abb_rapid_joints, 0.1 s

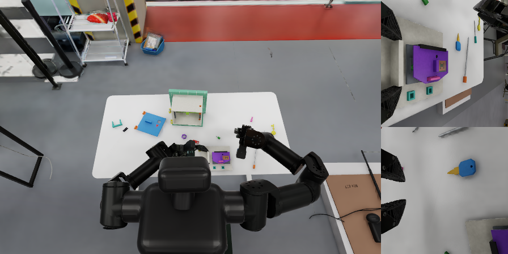R joints -44 -65 61 -107 70 -23 56, 508 -323 79, 55 -13 -82, 20 98 -2, 30. L joints -21 23 -50 -91 5 17 -46, 360 -126 13, 2 -86 -50, -100 -2 0, 70. Camera -122 -30 1256, 49 1 -87, 1 -100 -1
T_ROB_R: MoveAbsJ [-43.9,-65.3,60.9,-107.4,70.2,-23.1,56.3], vmax, fine, tool0;
T_ROB_R: g_MoveTo 29.8;
T_ROB_L: MoveAbsJ [-20.9,22.6,-49.6,-90.9,4.6,17.1,-45.6], vmax, fine, tool0;
T_ROB_L: g_MoveTo 70.0;

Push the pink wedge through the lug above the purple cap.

T_ROB_R: MoveAbsJ [-44.3,-63.7,60.8,-102.3,73.1,-21.3,54.3], vmax, fine, tool0;
T_ROB_R: g_MoveTo 30.5;
T_ROB_L: g_MoveTo 29.0;
